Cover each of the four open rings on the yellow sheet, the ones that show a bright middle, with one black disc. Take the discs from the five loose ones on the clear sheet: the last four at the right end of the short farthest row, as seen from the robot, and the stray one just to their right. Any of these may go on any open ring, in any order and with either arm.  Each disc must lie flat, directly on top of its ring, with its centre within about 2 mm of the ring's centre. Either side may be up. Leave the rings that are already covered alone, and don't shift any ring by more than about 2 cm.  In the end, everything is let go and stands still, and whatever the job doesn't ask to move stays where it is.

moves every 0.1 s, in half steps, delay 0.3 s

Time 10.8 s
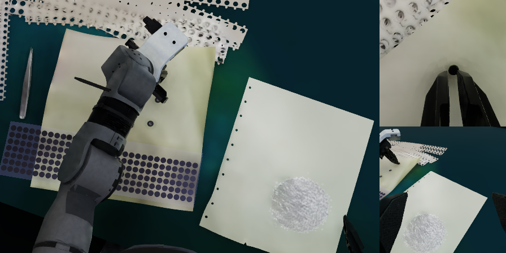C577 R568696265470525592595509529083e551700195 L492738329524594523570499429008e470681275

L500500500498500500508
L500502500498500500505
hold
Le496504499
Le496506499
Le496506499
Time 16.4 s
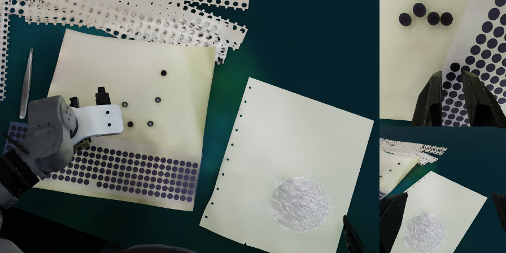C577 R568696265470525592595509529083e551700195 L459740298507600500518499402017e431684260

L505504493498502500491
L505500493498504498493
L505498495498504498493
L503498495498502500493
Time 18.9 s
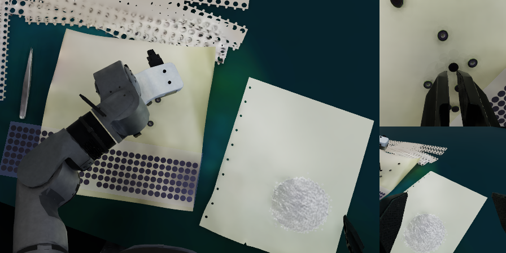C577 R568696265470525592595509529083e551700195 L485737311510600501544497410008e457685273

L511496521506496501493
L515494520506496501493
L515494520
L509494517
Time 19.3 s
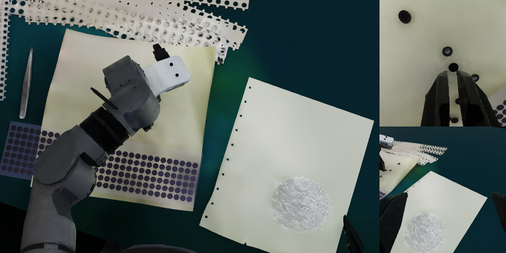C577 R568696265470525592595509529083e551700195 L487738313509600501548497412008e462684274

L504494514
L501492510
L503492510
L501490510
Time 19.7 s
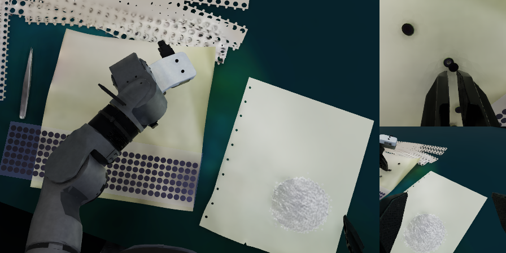C577 R568696265470525592595509529083e551700195 L489739315510600502550497413008e465684274

L501490510
L501494506
L501496504
hold
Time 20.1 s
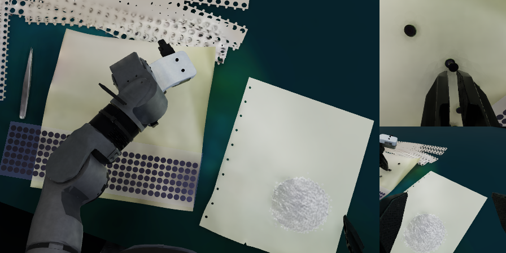C577 R568696265470525592595509529083e551700195 L489738316509600503550498413008e466683274

hold
hold
hold
L498504500
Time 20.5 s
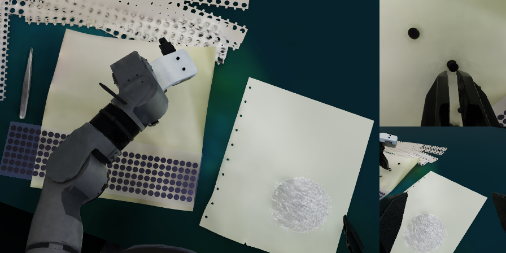C577 R568696265470525592595509529083e551700195 L490738316509600504549499413008e466683274

L498510502
L498510500
L500510498
L500506498
L500506498
L499506496
L499506496
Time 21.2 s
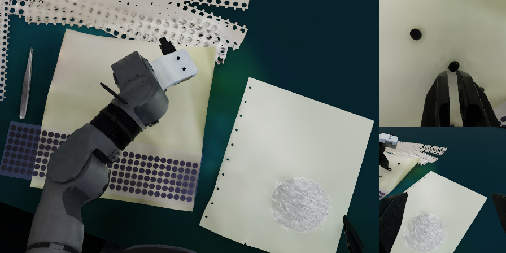C577 R568696265470525592595509529083e551700195 L489738317508600505549500413008e466683274

L499504496
hold
hold
hold
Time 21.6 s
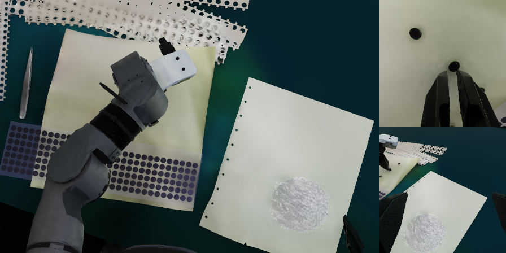C577 R568696265470525592595509529083e551700195 L489739317509600505549500413008e466683274

hold
L500500500500498500514
L500500500500498500508
L500500500500498500505
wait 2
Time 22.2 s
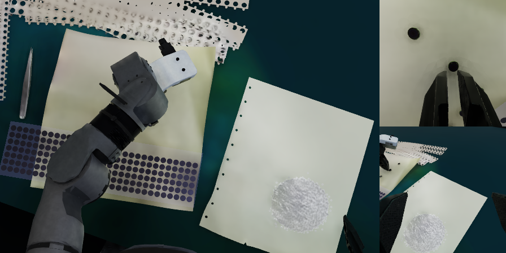C577 R568696265470525592595509529083e551700195 L489739316509600504550499413013e466684274

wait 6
L500494500
L500486500
L478482489498512500505
L454478479500522502505
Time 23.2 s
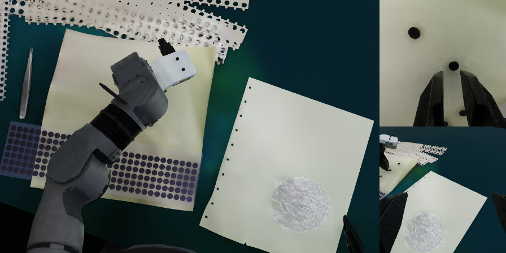C577 R568696265470525592595509529083e551700195 L489739316509600504550499413016e465684274

L436484467500526502500
L441490456500528502500
L445492460500524500500
L443496460500524500500
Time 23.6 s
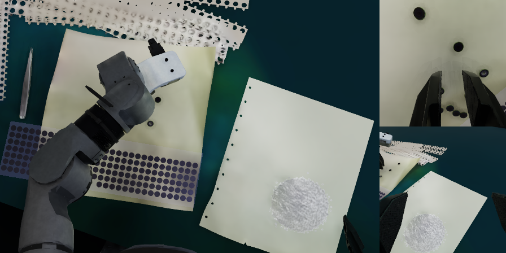C577 R568696265470525592595509529083e551700195 L483736315508600503545499411020e458684274

L443498460498522500500
L444500464500522500500
L468498476500516498500
L475498484501512496500
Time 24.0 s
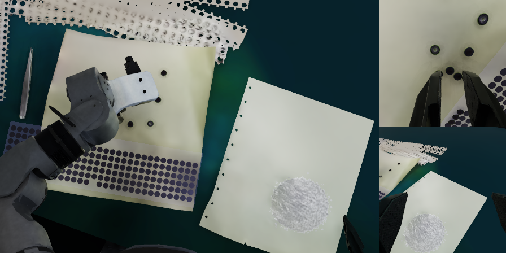C577 R568696265470525592595509529083e551700195 L472736307507600502533499406020e444684270

L476500487501510496500
L467502485500508498500
L478500489502508498500
L481500493502506498500
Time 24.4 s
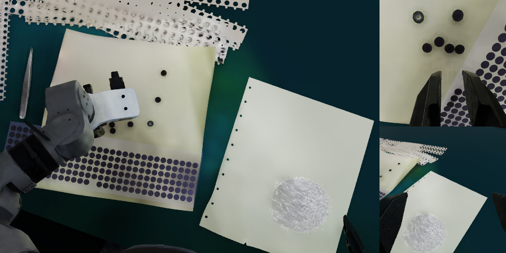C577 R568696265470525592595509529083e551700195 L465737302506600500524499403020e436683265

L483500494
L483498494502502498500
L485498494500504498500e484486490
L483498494e484486490
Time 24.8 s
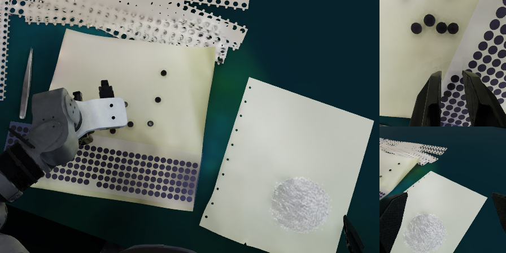C577 R568696265470525592595509529083e551700195 L461738300506600500520498402020e432683262

L485502492
L489500496
L493500497
L496498501
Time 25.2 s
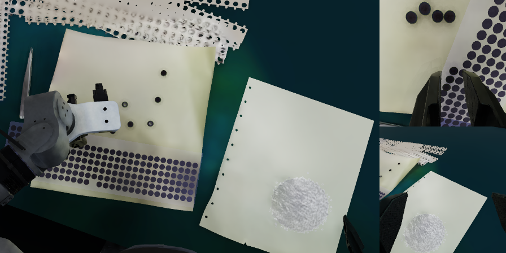C577 R568696265470525592595509529083e551700195 L458738299507600499517498402020e430682260

L496498501
L496498501
L496498501
L496498501
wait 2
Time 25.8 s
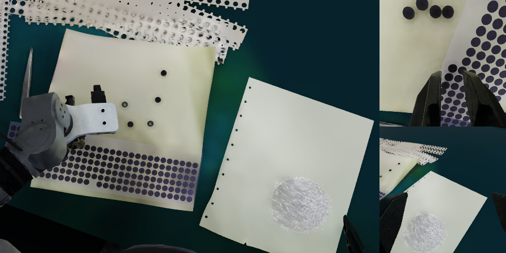C577 R568696265470525592595509529083e551700195 L458738298507600499517498401020e429681260

hold
hold
hold
L500506500
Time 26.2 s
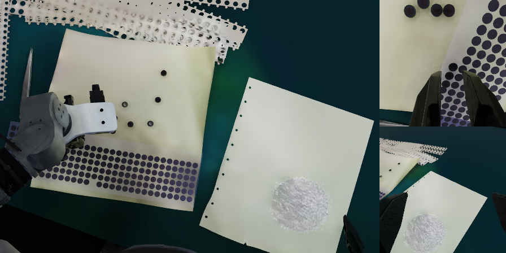C577 R568696265470525592595509529083e551700195 L457738298507600499517498402020e429681260

L500512500
L500514500
L504512499
L504510499
L504508499500502500494
L502506500500502500494
L502504500500502500491
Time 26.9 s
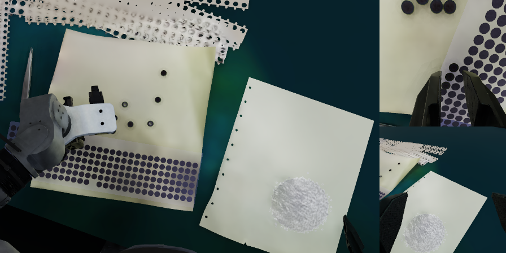C577 R568696265470525592595509529083e551700195 L457740298507600499518498402020e429682259

L504504497498502500494
L503504495498502500488
L503504495498502500491
L503500495498502500493
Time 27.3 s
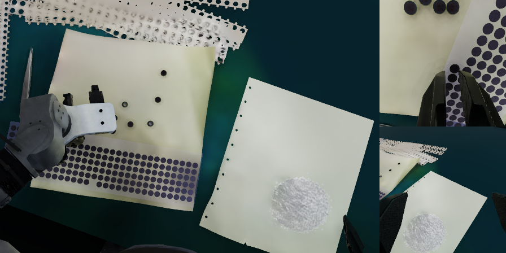C577 R568696265470525592595509529083e551700195 L457740299507600501518499402011e429682259

L503498495498502500493
L503498495500500500493
hold
hold
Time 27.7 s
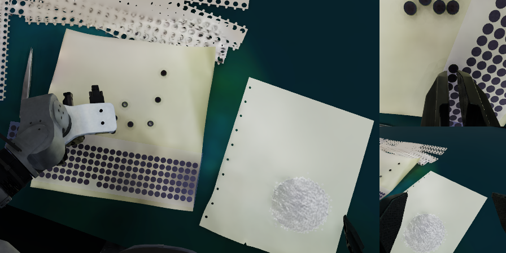C577 R568696265470525592595509529083e551700195 L457740299507600500518499402008e429682259

hold
hold
L498492502
L498484502
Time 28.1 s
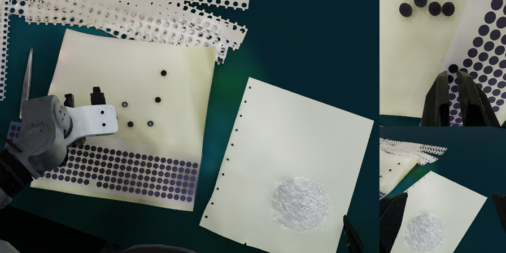C577 R568696265470525592595509528083e551700195 L457740298507600500517499402008e429682259

L528476510500488500493
L555470518502474498493
L578478521502468498493
L573490517500470500493
L570494520502474502493
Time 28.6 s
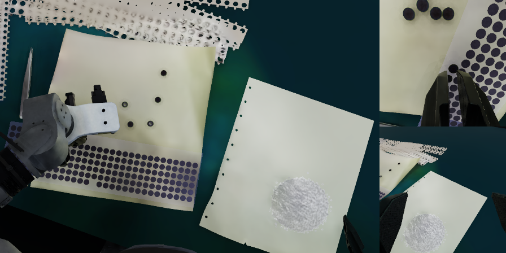C577 R568696265470525592595509528083e551700195 L460738299508600500521498402008e431682261

L545496517503478504493
L537500515503482504493
L533502517505484503493
L537502517504486501493
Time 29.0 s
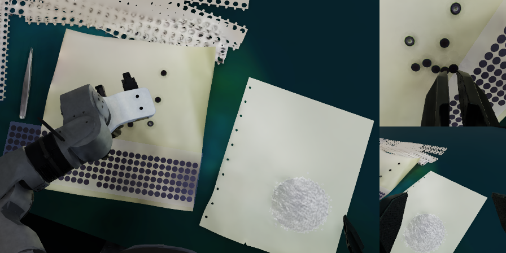C577 R568696265470525592595509528083e551700195 L474736301510599501535497406008e441685268

L529500518504488501493
L525498516504490501493
L520496515504494501493
L518496513504494501493
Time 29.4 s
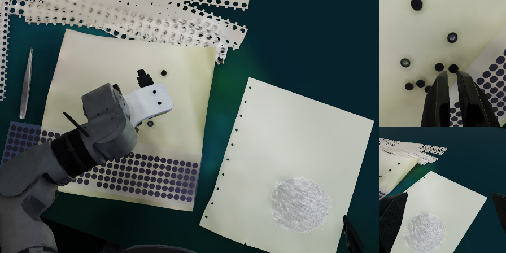C577 R568696265470525592595509528083e551700195 L481737303510600501544497410008e449687270

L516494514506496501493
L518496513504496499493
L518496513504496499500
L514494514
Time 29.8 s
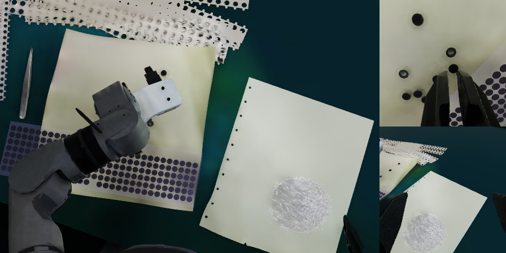C577 R568696265470526592595509528083e551700195 L484738304509600501548497412005e453688271

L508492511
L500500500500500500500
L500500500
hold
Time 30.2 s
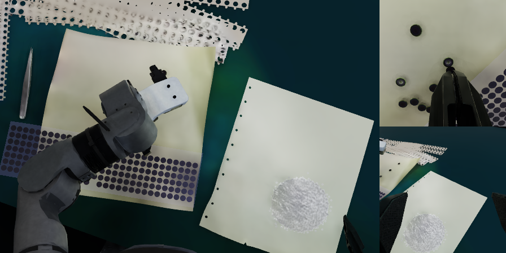C577 R568696265470526592595509528083e551700195 L486738304510600501550496413000e455688272

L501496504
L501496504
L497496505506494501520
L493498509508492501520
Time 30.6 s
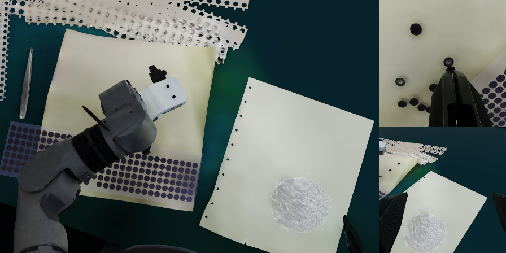C577 R568696265470526592595509528083e551700195 L486739304510599501550496414000e455688271

L495496505509490503515
L498494502507494503500e518532483
L500494500507496503500e518530485
L495494509509498507500
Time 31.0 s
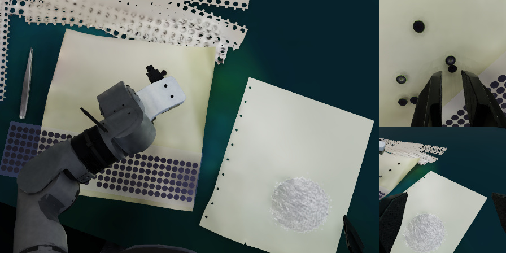C577 R568696265470526592595509528083e551700195 L485739304510599502553497415019e455689271

L496492513507500503500
L503498504
L505496503
L504498501
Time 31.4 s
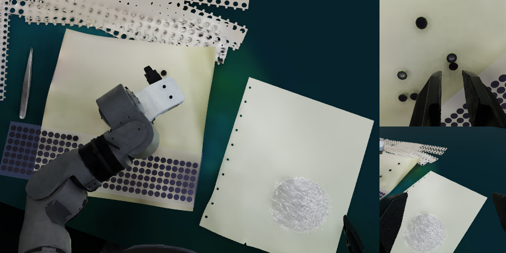C577 R568696265470526592595509528083e551700195 L484738304509600504555499416020e457693269

hold
hold
hold
hold
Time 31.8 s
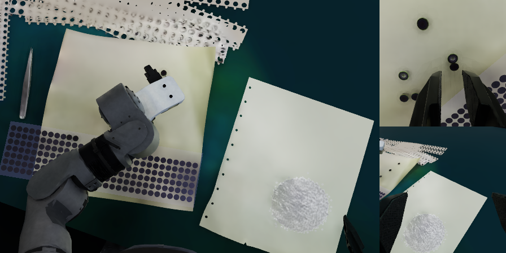C577 R568696265470526592595509528083e551700195 L485738305509600505555499416020e457693269

L500504500
L500510500
L500510498
L498512498
L496514499
L498512498500498500495
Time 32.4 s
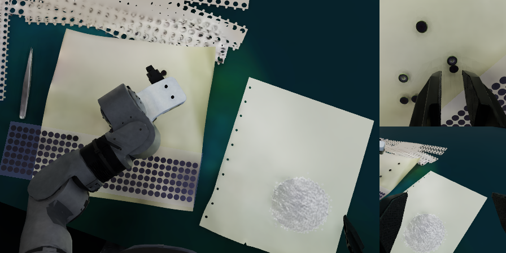C577 R569696265470526592595509528083e551700195 L485739305509599505553500415020e457694268

L498508498500498500495e494496503
L498504498500498500491e493492505
L501504492496498499494
L499502494496500501488
